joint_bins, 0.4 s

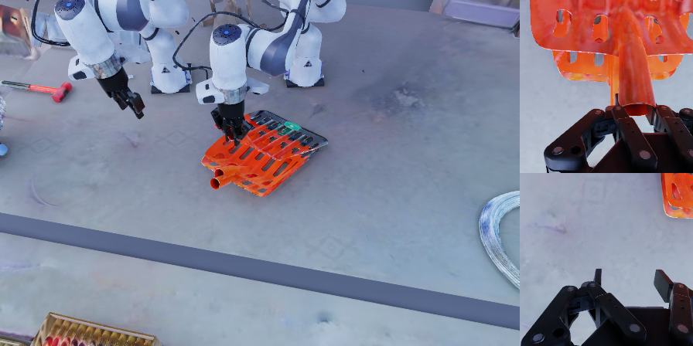R joints -7 1 2 -113 5 106 32, 524 -326 303, -13 10 -99, 63 77 0, 66. L joints -12 28 -21 -88 10 115 3, 603 -32 240, 1 -2 -100, 63 78 -1, 29. Camera 1358 -15 1011, -63 5 -78, 8 100 0

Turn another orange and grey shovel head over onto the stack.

128 128 128 128 128 128 128 192 121 147 132 140 134 135 124 0
